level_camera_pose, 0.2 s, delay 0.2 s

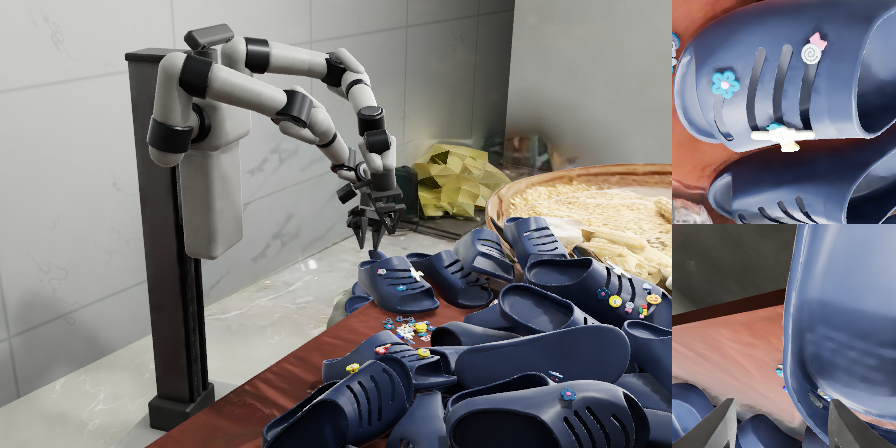R 83 733 1845, -6 79 -61, 92 29 28, 35. L 120 630 1738, 12 99 9, -15 -7 99, 87. Camera 844, 0 34 94, 100 0 0
R521683711494579439592529528035 L530658685512599509485493599087

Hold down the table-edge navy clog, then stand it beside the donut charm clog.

R519693705494580440591529528034 L546670688507597523474479594068
